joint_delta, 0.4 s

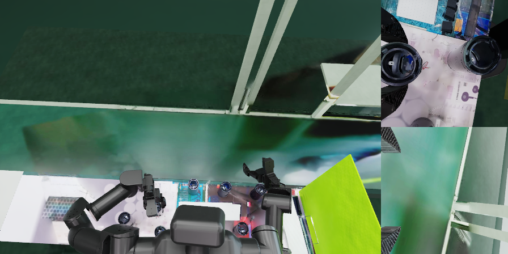R joints 11 -16 -16 -118 0 46 33, 477 -336 206, 79 22 -58, 29 -96 2, 105. L joints -27 55 -57 -106 -34 -37 -81, 232 205 125, -26 -5 -97, -17 98 0, 63. Camera -4 28 1489, 48 -1 -88, 1 -100 1

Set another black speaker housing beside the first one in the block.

L498507502490509503495523
